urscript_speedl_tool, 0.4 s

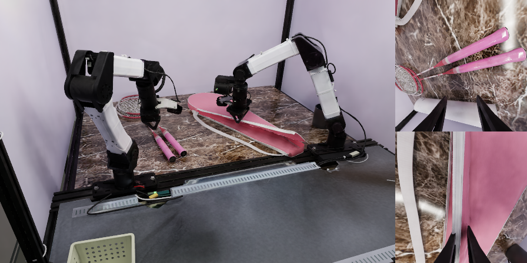R 178 563 1121, 7 94 33, 61 -31 73, 16. L -166 499 972, 5 94 33, 8 32 -94, 52. Camera 618, 0 49 87, 100 0 0

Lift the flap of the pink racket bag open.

speedl(in_tool([0.001, 0.014, 0.004, 0.45, -0.12, 0.08]), a=5) # right
rq_move(215) # right
speedl(in_tool([0.073, 0.024, -0.005, -0.06, 0.07, 0.72]), a=5) # left
rq_move(131) # left
